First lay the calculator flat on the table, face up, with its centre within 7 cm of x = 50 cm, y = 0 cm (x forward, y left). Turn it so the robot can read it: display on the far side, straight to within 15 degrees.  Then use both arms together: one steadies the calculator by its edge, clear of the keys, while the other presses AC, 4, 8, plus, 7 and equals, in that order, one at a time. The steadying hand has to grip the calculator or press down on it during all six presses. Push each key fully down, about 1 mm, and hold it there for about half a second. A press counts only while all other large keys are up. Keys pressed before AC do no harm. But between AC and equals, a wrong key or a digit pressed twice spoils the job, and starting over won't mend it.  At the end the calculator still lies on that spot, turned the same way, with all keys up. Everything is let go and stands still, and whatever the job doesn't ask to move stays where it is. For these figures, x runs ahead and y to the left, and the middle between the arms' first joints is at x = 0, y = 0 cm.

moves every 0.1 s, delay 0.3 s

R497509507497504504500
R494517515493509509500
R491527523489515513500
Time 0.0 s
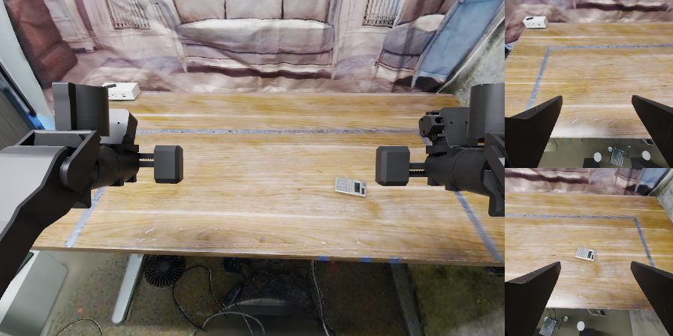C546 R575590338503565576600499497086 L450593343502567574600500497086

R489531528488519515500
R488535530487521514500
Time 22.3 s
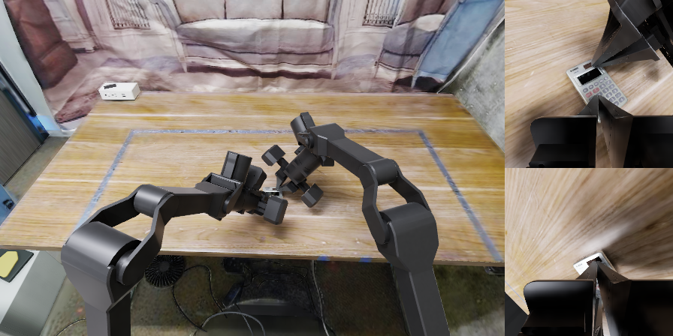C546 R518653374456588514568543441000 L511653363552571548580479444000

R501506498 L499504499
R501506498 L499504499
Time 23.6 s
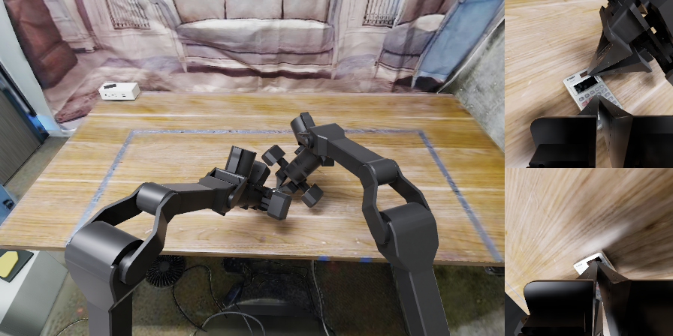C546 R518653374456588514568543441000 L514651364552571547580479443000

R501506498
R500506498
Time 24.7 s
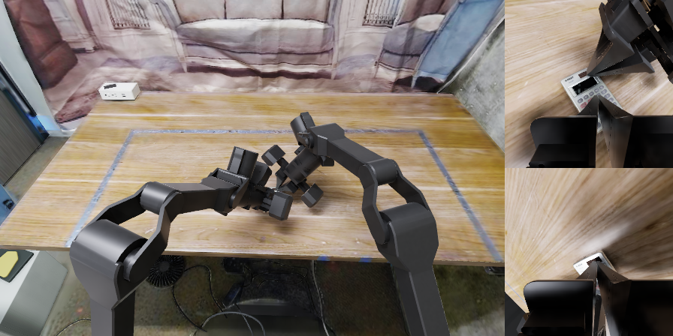C546 R518653374456588514568543441000 L514652365552571547580479443000

R501506498 L499506498
R501506498 L500504498
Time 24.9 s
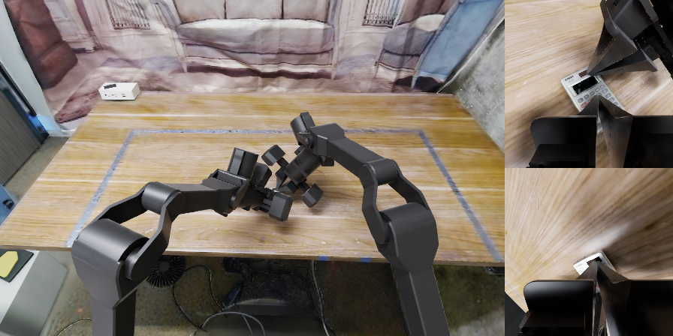C546 R518653374456588514568543441000 L514653365552571547580479443000

R500506498 L499504499
R500506497 L499504499
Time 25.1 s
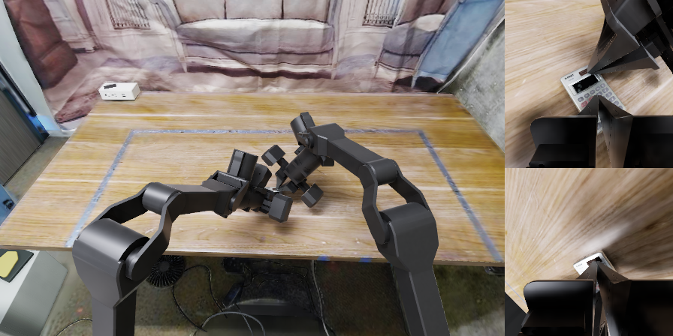C546 R518653374456588514568543441000 L514653365552571548580480443000

R501506498 L499504499
R501506498 L500498500
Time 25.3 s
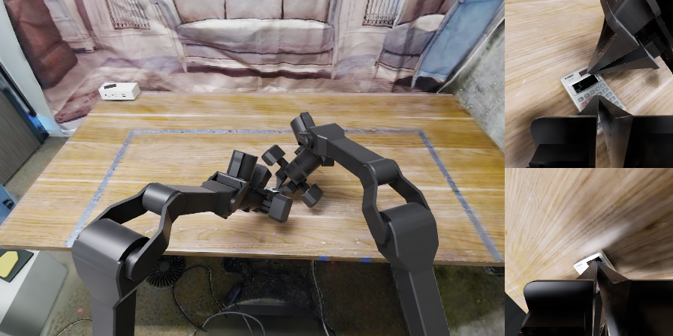C546 R518653374456588514568543441000 L514653365552570548580480443000

R500506498 L501494501
R500506498 L501493501
R501506498 L501493501
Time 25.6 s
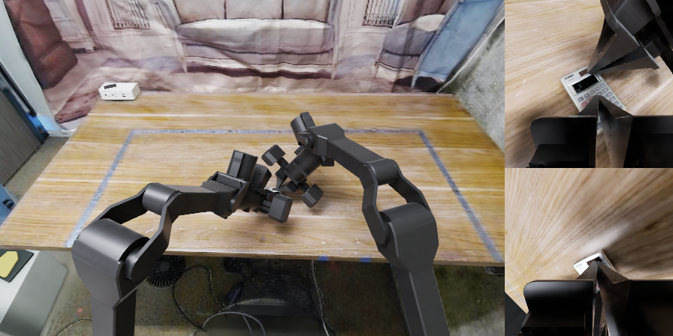C546 R518653374456588514568543441000 L514653365552571547580480443000

R501506498 L508495494
R500506498 L515497486
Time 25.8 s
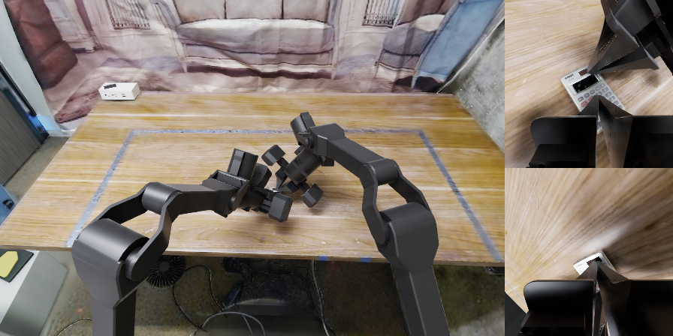C546 R518653374456588514568543441000 L514652365552572547580479443000

R500506498 L516501484
R501506498 L514503487500499499500
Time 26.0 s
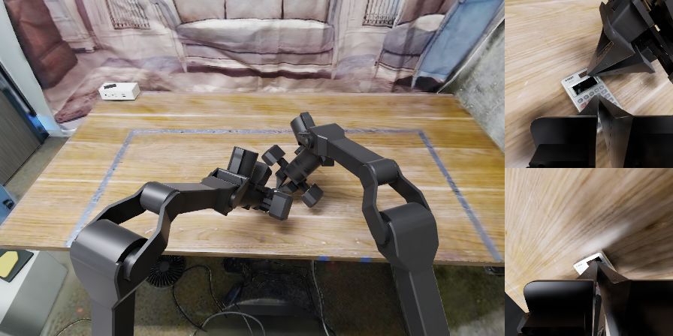C546 R518653374456588514568543441000 L516651363552571547580479443000

R501506498 L507502493
R500506498 L503500497
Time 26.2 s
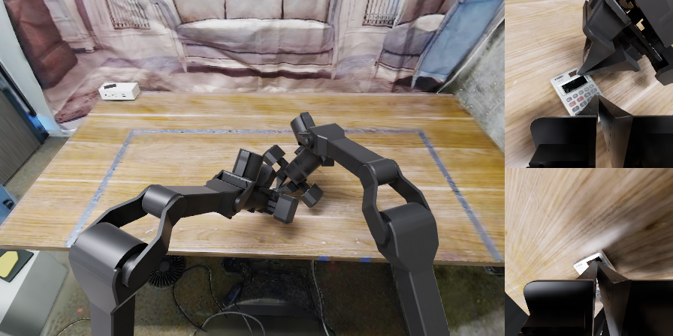C546 R518653374456588514568543441000 L519652360552571547580480443000

R500506498
R501506498
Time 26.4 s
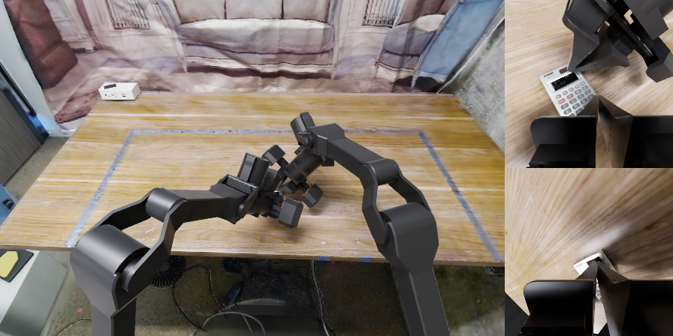C546 R518653374456588514568543441000 L520652359552571548580479444000

R501506498
R500506498
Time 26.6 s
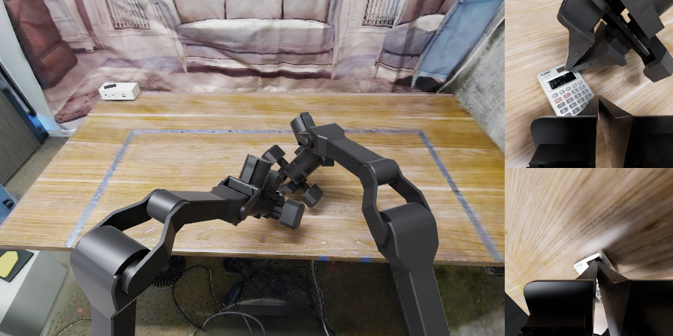C546 R518653374456588514568543441000 L520652359552571548580479444000

R500506498
R501506498
R501506498 L500502500
R500506498 L501503500
R500506498 L500505499
R501506498 L500505499
R501506498 L499506499
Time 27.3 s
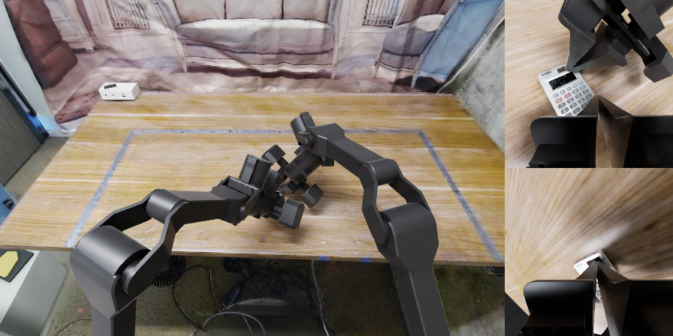C546 R518653374456588514568543441000 L520652359552571548580479444000

R500506498 L499506498
R500506498 L499504498
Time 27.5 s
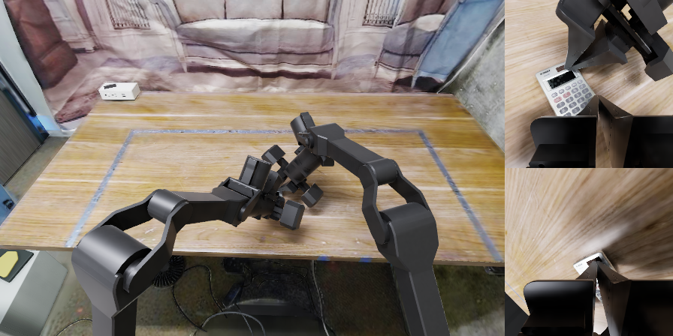C546 R518653374456588514568543441000 L520653359552571548580479444000

R501506498 L499503498
R501506498 L499504498
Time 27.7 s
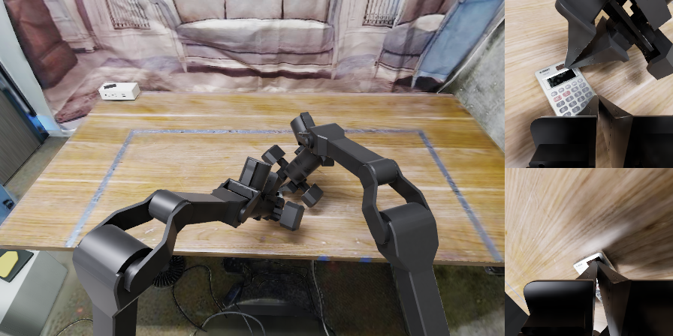C546 R518653374456588514568543441000 L520653359552570548580479444000

R500505498 L500503498
R500506498 L500498500
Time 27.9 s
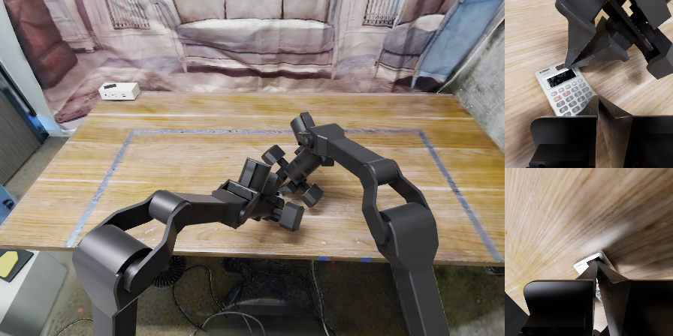C546 R518653374456588514568543441000 L520653359552570549580479444000

R501507498 L501494501
R501506498 L501493501
